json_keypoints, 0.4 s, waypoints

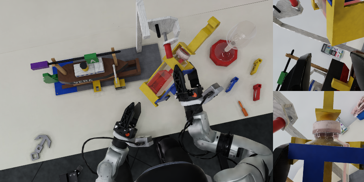R 314 -130 164, 97 5 24, 22 -64 -74, 74. L 243 23 96, 79 -55 27, 6 -37 -93, 44. Camera 142 39 844, 19 -4 -98, -19 -98 0
{"right": {"points": [198.0, -136.7, 135.1, 304.2, -100.4, 198.7, 324.6, -160.6, 128.8]}, "left": {"points": [147.3, 88.3, 63.6, 244.5, 11.0, 66.1, 240.6, 34.6, 125.7]}}

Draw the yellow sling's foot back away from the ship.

{"right": {"points": [194.3, -162.4, 129.0, 300.8, -132.6, 188.4, 316.7, -187.6, 141.4]}, "left": {"points": [147.2, 87.8, 64.8, 244.5, 10.6, 66.4, 240.7, 33.8, 126.2]}}
